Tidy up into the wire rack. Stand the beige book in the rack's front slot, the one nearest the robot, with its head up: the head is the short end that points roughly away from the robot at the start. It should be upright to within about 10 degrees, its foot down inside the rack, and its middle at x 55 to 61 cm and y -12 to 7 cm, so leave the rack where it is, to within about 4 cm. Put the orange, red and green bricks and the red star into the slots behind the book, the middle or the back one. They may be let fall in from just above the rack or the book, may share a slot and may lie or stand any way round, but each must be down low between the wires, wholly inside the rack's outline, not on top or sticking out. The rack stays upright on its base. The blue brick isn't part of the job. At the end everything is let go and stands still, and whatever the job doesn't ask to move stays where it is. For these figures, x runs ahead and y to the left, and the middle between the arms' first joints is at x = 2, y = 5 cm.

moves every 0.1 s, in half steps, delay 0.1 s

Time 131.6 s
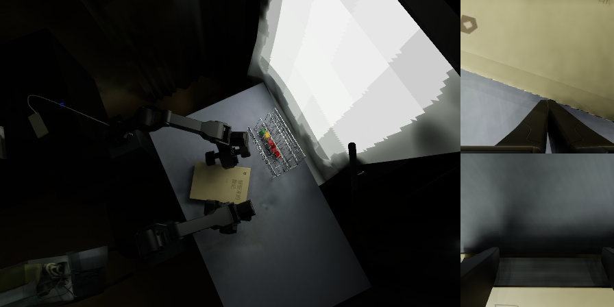C574 R497796275505596529401501512069 L500795321523590462403517481000

R503490514 L493496475494506501500
R503492514 L495494477494504499500
R503492514 L493496475494504499500
R503492514 L492496473494506501500
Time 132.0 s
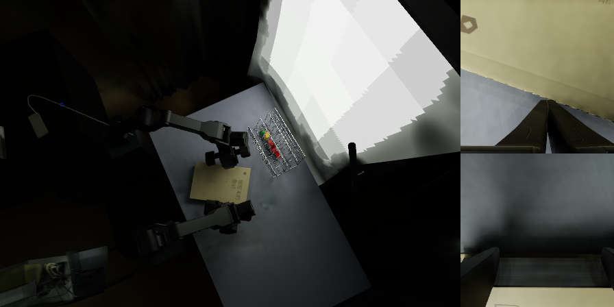C574 R497796275505596529401501512069 L500795321523590462403517481000

R503492514 L493496475496506501500
R504482518505498497500 L496484472496506499500
R505472522505498495500 L499474467493506497500
R507456521506498491500 L500460471492504493500
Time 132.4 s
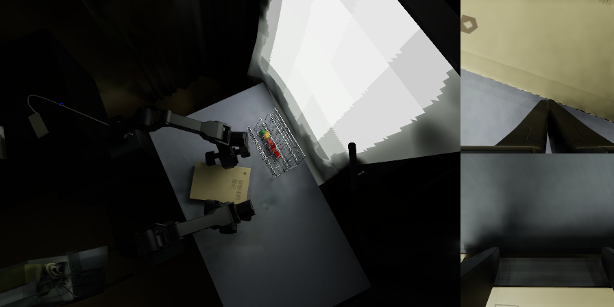C574 R498795275505596528401502512069 L500794321523590463403517481000

R507446521505496487500 L499450476492502490500
R518430529504492479500 L503436483488494484500
R528420537502488471500 L510430492486488481500
R536418545503486467500 L516428497483484479500
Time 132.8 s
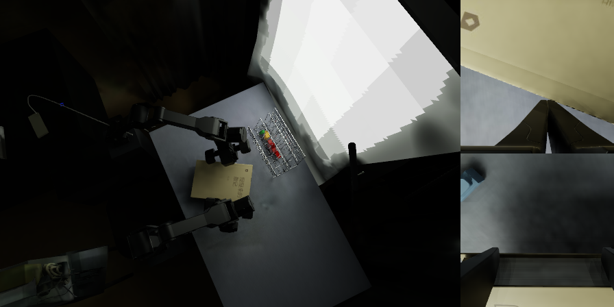C574 R501785277515595527401512510069 L502785322533587462407525475000

R538422551505482464500 L518430500481482479500
R538424553507482464500 L518432500481480477500
R536424554505482464500 L519432502480480476500
R534424552507482464500 L517432503480482476500
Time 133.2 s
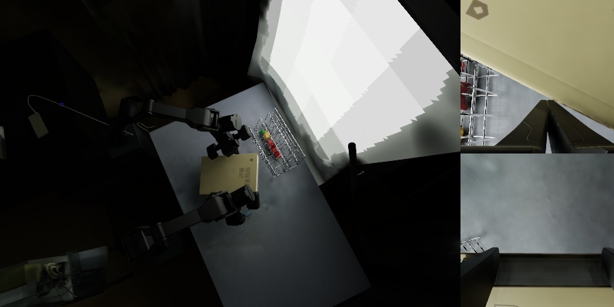C574 R510772283534590528406535501069 L507773329553577464418536456000

R530426553507480464500 L518430498479484476500
R530428553507480464500 L516430497480484476500
R530426553507480464500 L516432499480484476500
R526428554509478463500 L516432499480486474500
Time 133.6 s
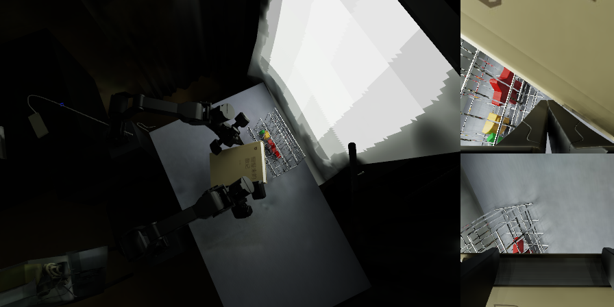C574 R519759290552579532418557493069 L511761335571563468434543438000

R526430554509478465500 L516434497482488473500
R524430554509478465500 L516432497482490471500
R521430553509478465500 L513434495482490473500
R518434554511478465500 L515432495484492473500
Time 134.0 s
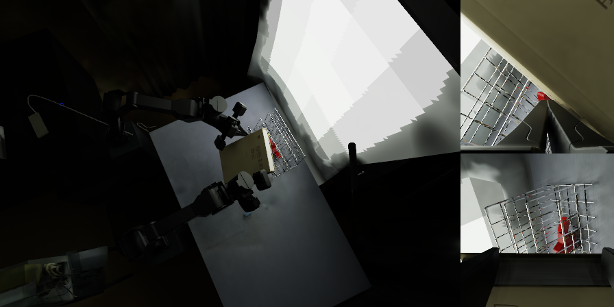C574 R527747296566564540435575487069 L515750340585546475453547425000

R518436554511478465500 L515434493484492473500
R518436554511478465500 L515436493484494471500
R515438552511476465500 L512438491485494470500
R514438554513476466500 L514438489487496470500
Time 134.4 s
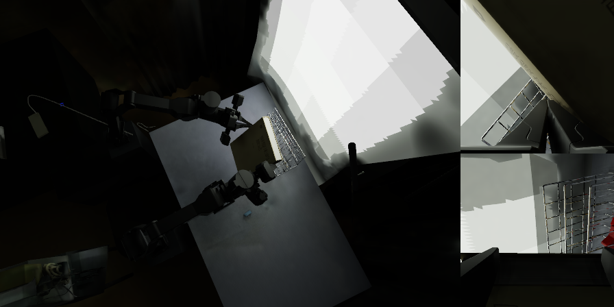C574 R534735303575544550456589487069 L519739345595527483471547416000

R514440554513476466500 L514440489487498470500
R513442552513476466500 L514440491489498470500
R509444553513474466500 L514442487489500470500
R507446552514476468500 L516448486492500473500
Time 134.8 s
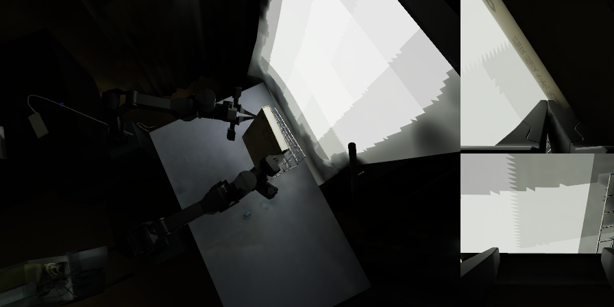C574 R542724309577522560479597491069 L523728350599506490488545412000

R506450548514476470500 L515450485492502473500
R499460543511480477500 L510460481495504478500
R494470540508482482500 L508472478497506484500
R487484534504486491500 L504484472500508492500
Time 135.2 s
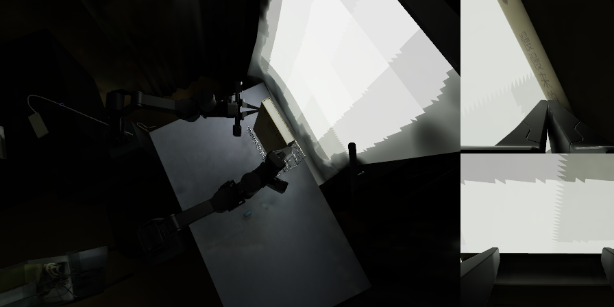C574 R547715313574503567498600499069 L526721353599490495500543410000

R482494530501486496500 L501486467501510496500
R479498527500488498500 L499494467500510498500
R479500525500490500500 L499494467500510498500
R479498527500490500500 L499496467500510498500
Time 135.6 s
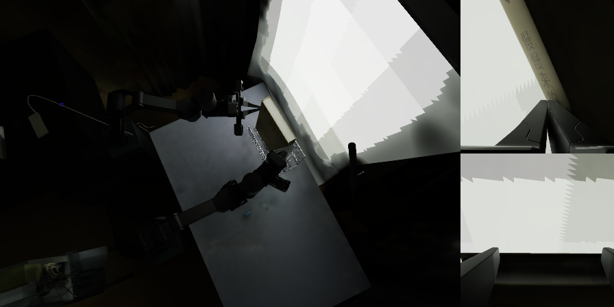C574 R548714314573500568501600500069 L526720353599488496501543410000

R477500527500488500500 L499496467502510500500
R479498527500488498500 L499494467502510500500
R477498527500488500500 L499492465500510498500
R479498527500490500500 L499494465500510498500
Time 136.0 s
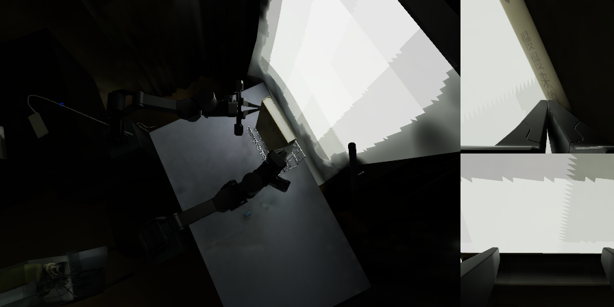C574 R548714314573500568500600500069 L527720353599488496501543410000

R479496525500490498500 L497494466500510498500
R477496527500488498500 L497496468502510498500
R479500527500488500500 L498496464502510498500
R477498527500488500500 L499494465502510498500
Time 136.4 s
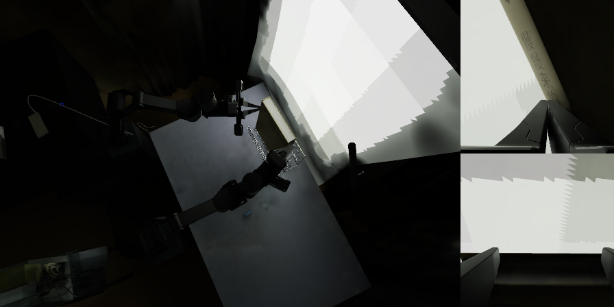C574 R548714314573500568501600500069 L527720353599488496502542409000

R479496525500490500500 L499494465500510500500
R479500527500490500500 L499496465500510500500
R479498527500490500500 L499494467500510498500
R477500527500488498500 L499494467502510498500
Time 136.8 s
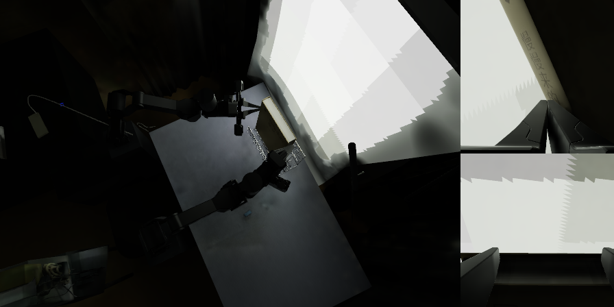C574 R548714314574500568500600500069 L527720353599488496502542409000

R479498525500488498500 L497494468502510498500
R479500527500488500500 L497494468500510498500
R479498527500490500500 L499494465500510500500
R479498527500490500500 L499492465502510500500
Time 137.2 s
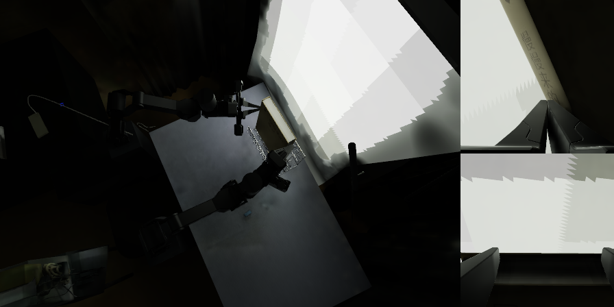C574 R548714314573500568501600500069 L527720353599488496502542409000

R479498527500490500500 L497492468502510498500
R479496525500488500500 L497492468500510498500
R479498525500488498500 L497494468500510498500
R479498527500490498500 L499494465500510498500
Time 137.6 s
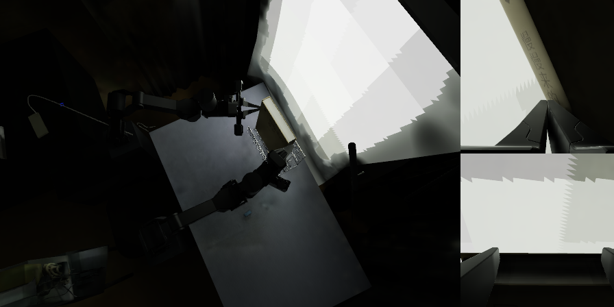C574 R548714314573500568500600500069 L527720353599488496502542409000

R479500527500490500500 L499492467502510498500
R479500527500490500500 L499494467502510498500
R479500525500488500500 L499496465502510500500
R479500527500488500500 L497494468500510500500
